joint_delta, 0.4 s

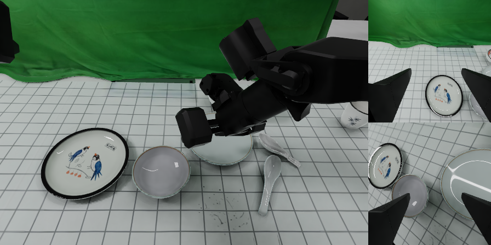R joints 32 106 82 -37 -15 12, 359 -20 100, 26 46 -85, 45 -84 -31, 86. L joints 1 71 79 -47 0 0, 356 303 287, 77 0 -63, 1 -100 1, 84. Camera 96 35 426, 68 -4 -74, -2 -100 3

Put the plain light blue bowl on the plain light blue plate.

R520527510506486508500
